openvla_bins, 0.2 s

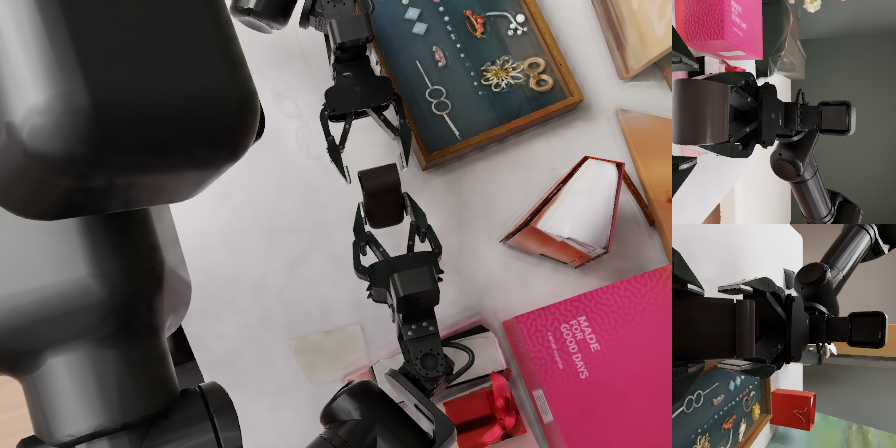R 61 -20 1044, -21 -88 42, 98 -22 3, 49. L 49 -65 1038, 23 97 -7, -97 23 -4, 65. Camera 1190, 0 -19 -98

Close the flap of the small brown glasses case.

128 128 128 128 128 128 11 125 118 128 127 128 129 157
